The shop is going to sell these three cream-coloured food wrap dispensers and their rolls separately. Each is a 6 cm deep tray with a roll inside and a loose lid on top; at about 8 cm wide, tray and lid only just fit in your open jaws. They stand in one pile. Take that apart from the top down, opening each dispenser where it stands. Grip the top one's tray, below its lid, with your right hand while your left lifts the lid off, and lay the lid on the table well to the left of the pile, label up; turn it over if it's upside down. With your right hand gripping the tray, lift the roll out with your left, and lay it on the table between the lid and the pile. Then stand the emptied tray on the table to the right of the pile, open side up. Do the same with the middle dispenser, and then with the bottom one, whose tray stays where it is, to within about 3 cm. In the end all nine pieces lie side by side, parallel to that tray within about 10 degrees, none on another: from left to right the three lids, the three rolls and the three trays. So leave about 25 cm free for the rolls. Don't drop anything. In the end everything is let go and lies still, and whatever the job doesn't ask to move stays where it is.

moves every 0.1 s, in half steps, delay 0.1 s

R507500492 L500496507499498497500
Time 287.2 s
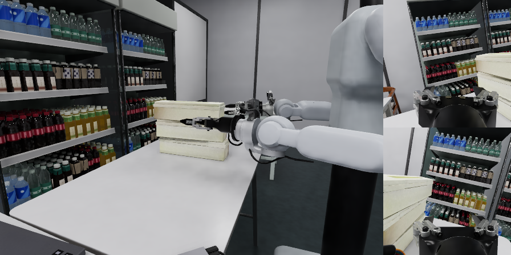C512 R537537539403506526524477594087e699539511 L495534441421504562561516577087e621537334

R514500485498502499500 L499494513499498495500
R529498466494504499500 L500478535497496489500
R541498450490506497500 L499470546496494484500
R554500432489506496500 L502454564498494480500
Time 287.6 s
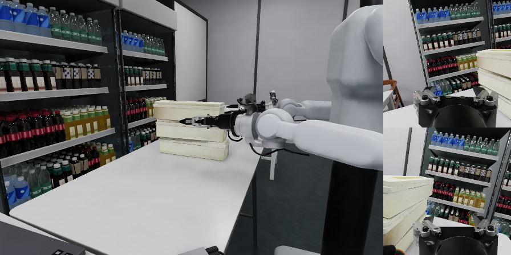C512 R542537536404507528526479594087e702538507 L495534444420513558560515579087e617540338

R560496424488506497500 L500452567494492478500
R553498417486508496500 L502446575494492478500
R541498413486508496500 L501442577497492477500e313458507
R512496405484508495500 L500444579495494476500
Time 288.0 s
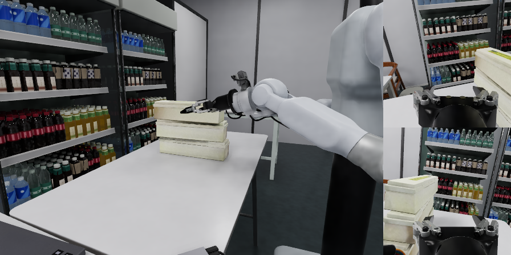C512 R552537521406512533531486594087e711534496 L494527457420529552556507583087e602545350

R490498402484508495500 L499454573486492476500e256374506
R485492438488504500500e476522493 L499470550487496486500e340412520
R493496477e488506537 L496482523490500497500e423452513
R498496496e494500550 L497498505e480486502
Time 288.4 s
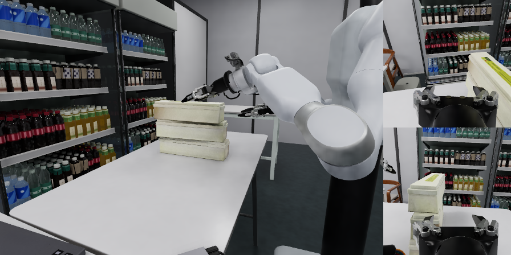C512 R552537507408518536536493593087e709537489 L494519468422541548554504584087e569530350

R499496497e495498541 L500504500e497498501
R499496497e495498541 Le499500502
R498496499e492496542 Le499500502
Re491496548 Le499500502
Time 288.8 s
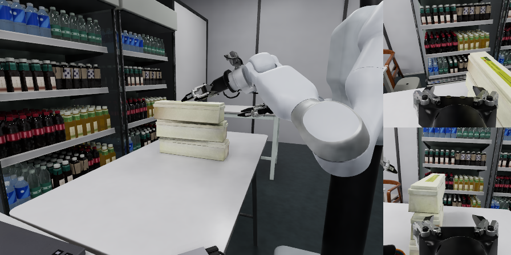C512 R552537507408518536535493593087e708536497 L494519468423542548554504584087e567529351

Re490494550 Le499500502
Re489494551 Le499500502
Re488492553 Le499500502
Re487492555 Le499500502
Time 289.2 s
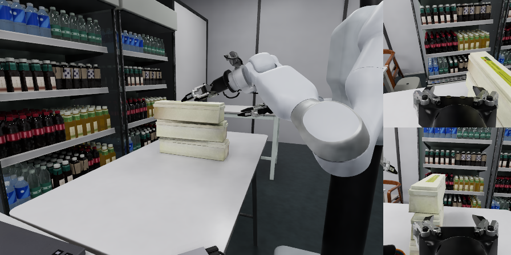C512 R552537507408517536535493593087e706537503 L494519468423542548554504584087e567529351

Re485492554 Le499500502
R479500460495504497500 L498486527497494489500
R479502460495504497500e453536493 L498486527497494489500e444472541
R489500475e469512526 L499476522e468478516
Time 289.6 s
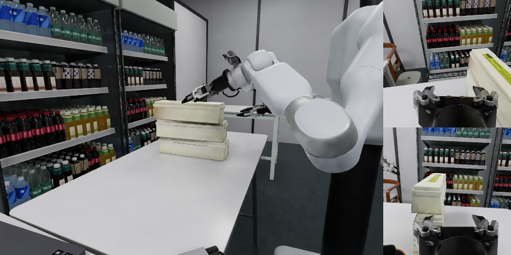C512 R549536502409519537537496593087e702538507 L494518472424546545552502586087e564528354

R502506501e481492552 Le495492497
R502506501e481492552 Le500500500
R502506501
R502506504
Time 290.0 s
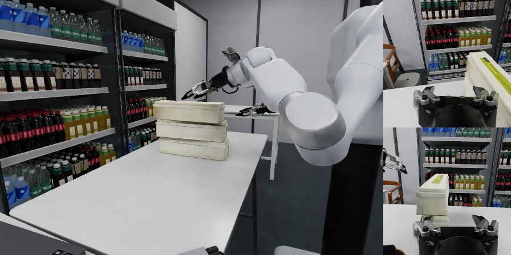C512 R549536501409519536536495593087e698540510 L494518472424546545552502585087e561526356

R502504504
hold
hold
hold
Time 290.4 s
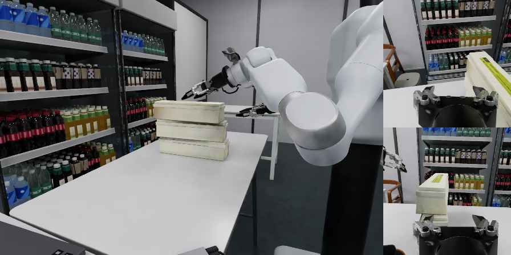C512 R549536502409519537537495593087e697539512 L494518472424546545552502585087e561526356

hold
hold
hold
Re494498515 Le498498499
hold
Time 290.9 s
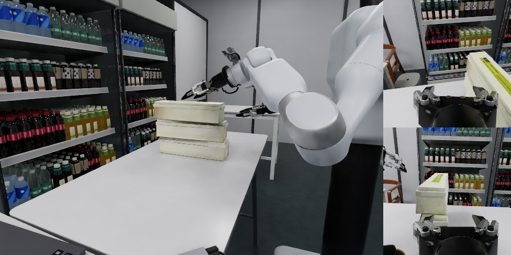C512 R549537502409520537537495593087e697539513 L494518472423546545552502586087e560526356

hold
hold
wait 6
R497500501499500497500 L501498503498500496500
R495502501496502495500 L500496504498498492500
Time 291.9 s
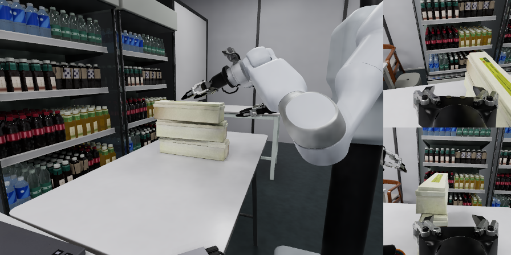C512 R549537502409520537536495593087e696539514 L494518472424547545552503586087e560525356

R487498506493504489500 L498486515496496486500e458472533
R483498509489504482500 L498484520495492481500e442458547
R477488512486504480500 L494474534493492480500
R473490510483504478500e412542488 L497478545493492477500
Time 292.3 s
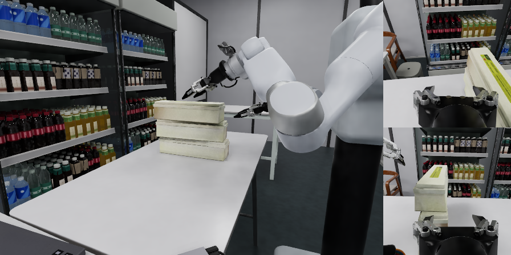C512 R546539503414535536538497593087e687544511 L495517475430560539548499588087e549514365

R472486504487504483500e389522551 L491484571493492480500e388300541
R471482495494502487500 L472484576487490486500e419330575
R472488477498500492500 L485504609491494488500
R472492465 L486510624494494490500
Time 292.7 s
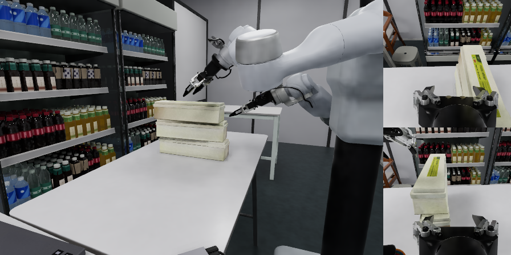C512 R542537503419547536541500591087e672549515 L494516490437570533543496590087e535491376

R475502455 L496524606496496491500e491462611
R479504457e452510491 L495522580497496494500e495454580
R482502464e455506497 L495514544
R482500467 L502512524
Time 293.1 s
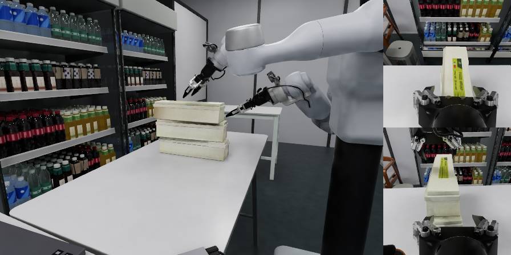C512 R537537495419547536541500591087e661551513 L493520509440575529540496591087e532482396

R488502477 L501506510e495464501
R492502486 L501504505e493450496
R497500494e485496510 L494494499
R498500496e486496513
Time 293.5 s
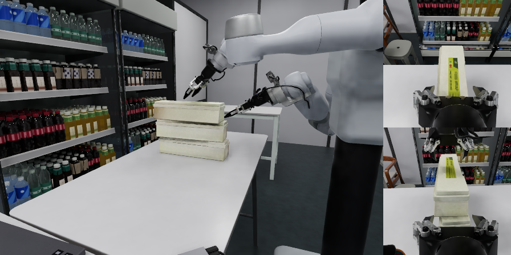C512 R535537492419547536541500591087e657552512 L493520511440575529540496591087e532477398

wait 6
R498500499 L502502501
R497500501 L502504501
R489498503501500503500 L502510501e498466496
R484496504503498506500e491488527 L503516499e498458496
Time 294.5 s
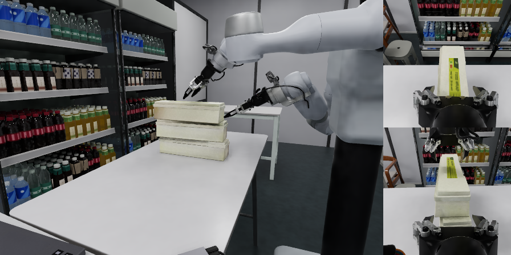C512 R535537491419547535540500592087e655551514 L493521511441575530540496591087e532476397

R474496513506500513500e492482542 L494512494
R468496516507500516500 L499520495
R466502515509500517500 L501522498
R465502517510500519500 L501526498e500476500
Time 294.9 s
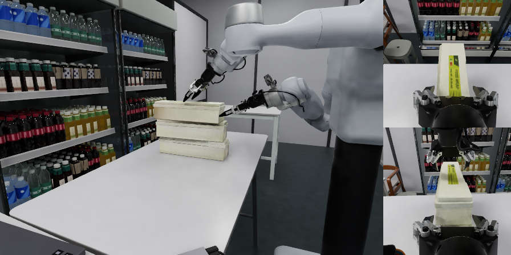C512 R529536493415537537540500592087e654548520 L493524511440575529540496591087e532472397

R469506514509500517500 L501522498e500468500
R473504514508500514500 L496512495
R481502510506500510500e507502495 L501510498
R489502507503500506500e509506489 L503508499
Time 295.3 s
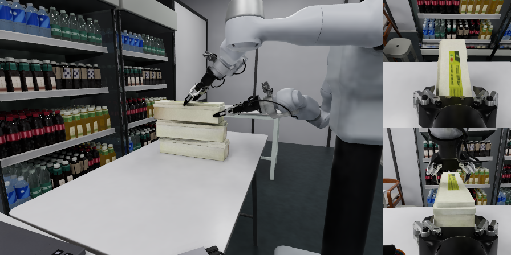C512 R523536496411524538539499592087e655546524 L493528510440575529540496591087e532468397

R495504504499502502460 L502506501500500500460e501476503
R498500503500502500460 L502504501500500500460e501470503
R500500500500500500460 L498498499499500502460
R500500500500500500460 L498500499500500500460
